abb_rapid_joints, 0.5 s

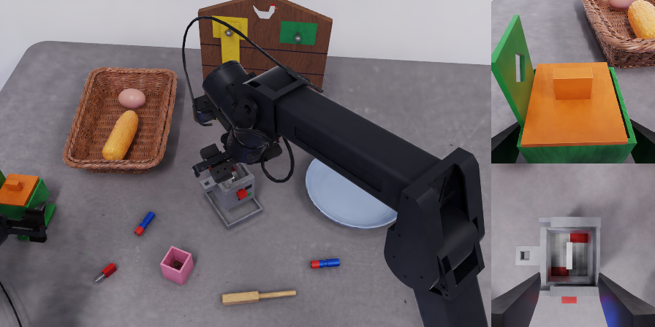R joints 43 123 115 -59 4 8, 377 43 124, 30 21 -93, 58 -82 0, 48. L joints 37 89 17 42 36 20, 317 424 47, 90 -3 -43, -4 -100 0, 79. Camera -131 -16 743, 64 5 -77, 9 -100 0
T_ROB_R: MoveAbsJ [43.4,122.9,115.4,-59.1,4.2,7.5], vmax, fine, tool0;
T_ROB_R: g_MoveTo 47.7;
T_ROB_L: MoveAbsJ [36.6,89.3,16.8,42.0,36.1,19.8], vmax, fine, tool0;
T_ROB_L: g_MoveTo 79.3;

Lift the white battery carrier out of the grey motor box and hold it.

T_ROB_R: MoveAbsJ [43.2,128.0,113.3,-51.8,4.2,6.7], vmax, fine, tool0;
T_ROB_R: g_MoveTo 22.1;
T_ROB_L: MoveAbsJ [46.1,63.4,16.0,9.5,45.4,29.0], vmax, fine, tool0;
T_ROB_L: g_MoveTo 81.7;
